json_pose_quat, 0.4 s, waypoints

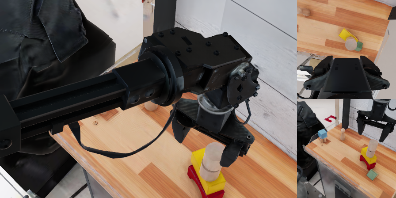R 257 -64 168, 0 1 -100, 21 -98 -1, 55. Camera 33 -181 617, 41 39 -82, 69 -73 0
{"arm": {"position": [0.257, -0.064, 0.168], "rotation": [0.005, -0.995, -0.103, -0.003], "gripper": 0.055}}

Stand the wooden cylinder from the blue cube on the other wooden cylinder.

{"done": true}
